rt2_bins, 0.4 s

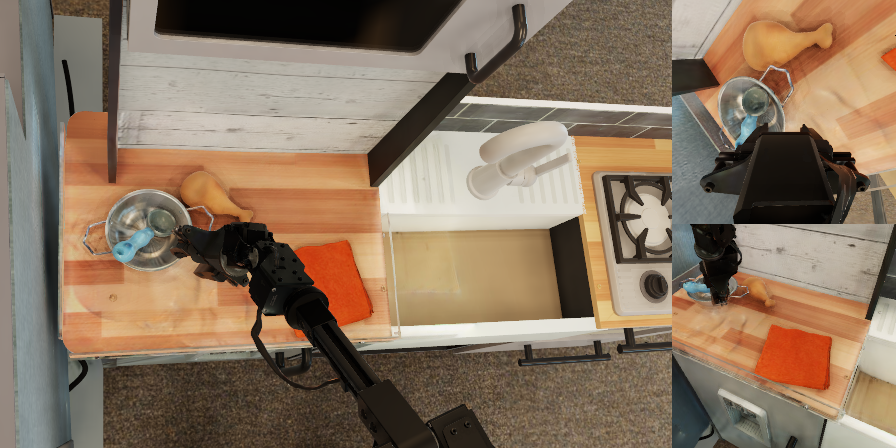R 319 166 195, 22 34 -92, -53 -75 -40, 30. Camera 141 256 1025, 25 -29 -93, -3 -96 29

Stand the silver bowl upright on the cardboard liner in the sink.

0 134 135 114 128 128 128 107
